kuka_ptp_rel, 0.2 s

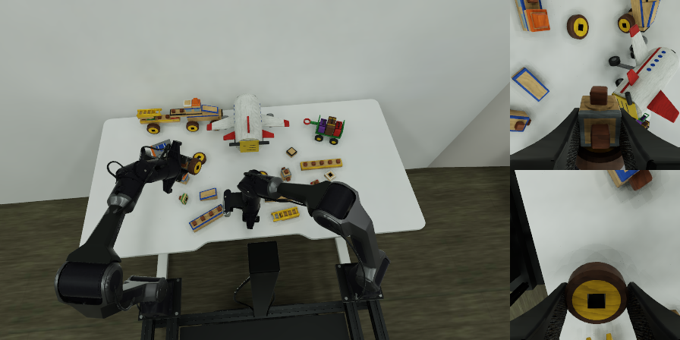R joints 52 119 -80 2 56 -34, 232 15 46, -2 3 -100, 100 -9 -2, 51. L joints -8 75 -55 -28 36 -53, 342 202 223, 56 -37 -74, 67 -32 67, 31. Camera -145 19 1007, 50 -3 -87, -7 -100 -1

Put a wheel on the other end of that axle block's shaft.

R: PTP_REL {A1 -2.35, A2 -3.17, A3 0.53, A4 4.12, A5 0.45, A6 1.07}
R: GRIP(9.7)
L: PTP_REL {A1 -5.19, A2 -1.35, A3 4.92, A4 0.88, A5 -5.91, A6 2.46}
L: GRIP(0.0)
